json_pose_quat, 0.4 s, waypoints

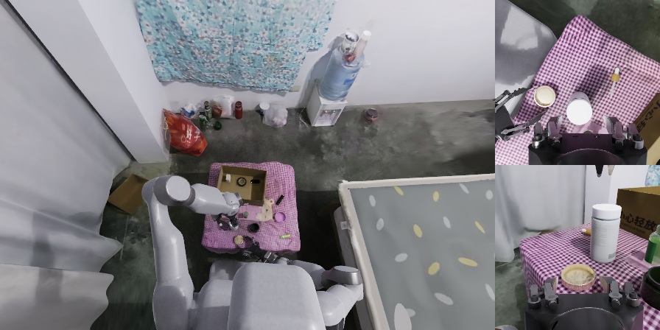R 311 51 12, 46 80 -38, 87 -50 0, 63. L 394 105 160, 1 -1 -100, 84 55 0, 63. Camera 78 26 1446, 46 1 -89, 7 -100 2
{"right": {"position": [0.311, 0.051, 0.012], "rotation": [0.278, -0.718, -0.417, -0.483], "gripper": 0.063}, "left": {"position": [0.394, 0.105, 0.160], "rotation": [0.004, 0.476, 0.880, -0.001], "gripper": 0.063}}

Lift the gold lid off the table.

{"right": {"position": [0.315, 0.056, 0.008], "rotation": [0.278, -0.719, -0.415, -0.484], "gripper": 0.022}, "left": {"position": [0.395, 0.105, 0.160], "rotation": [0.004, 0.476, 0.880, -0.002], "gripper": 0.064}}
